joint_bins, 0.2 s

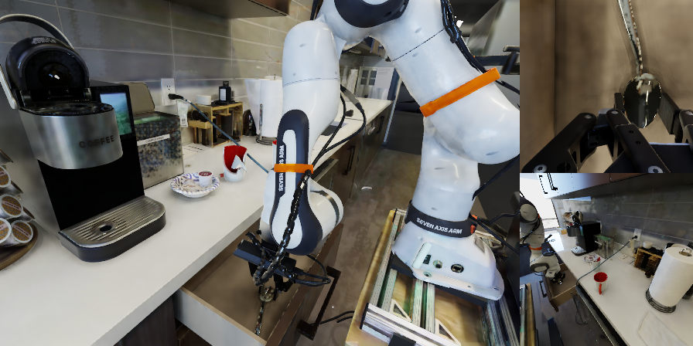R joints 18 38 21 -149 39 194 79, 295 231 38, -1 12 -99, 100 10 0, 40. Camera 72 659 590, 49 -77 -40, -83 -56 6

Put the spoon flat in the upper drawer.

128 127 128 128 129 127 128 151
